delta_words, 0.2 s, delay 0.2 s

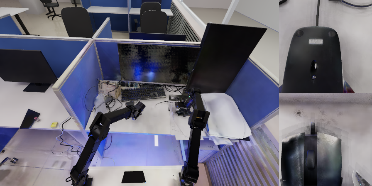R 395 865 612, -17 98 1, -5 -2 100, 87. L -41 856 576, -17 81 56, 94 -4 34, 60. Camera 893, 2 72 69, 100 -3 0

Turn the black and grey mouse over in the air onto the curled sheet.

R left 2 up 16 near 6 tipaway 1 cw 1 open 1 L right 10 up 61 near 8 tipaway 3 ccw 2 tipright 14 close 30
